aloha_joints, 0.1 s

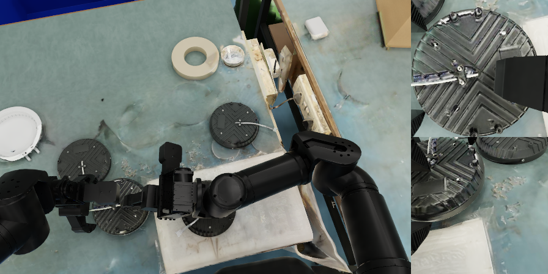R joints 109 -165 -94 -117 -156 -22 -63, 332 193 34, 13 55 -83, -21 -80 -56, 64. L joints 25 123 9 -125 35 21 -49, 362 315 7, -2 -10 -100, -98 21 0, 94. Camera 155 54 889, 36 -9 -93, -23 -97 0
[0.440, 2.152, 0.155, -2.175, 0.610, 0.363, -0.851, 1.00, 1.909, -2.871, -1.646, -2.039, -2.721, -0.386, -1.094, 0.68]

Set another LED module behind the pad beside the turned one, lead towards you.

[0.454, 2.154, 0.197, -2.209, 0.695, 0.452, -0.806, 1.00, 1.898, -2.850, -1.670, -2.001, -2.741, -0.305, -1.059, 0.65]
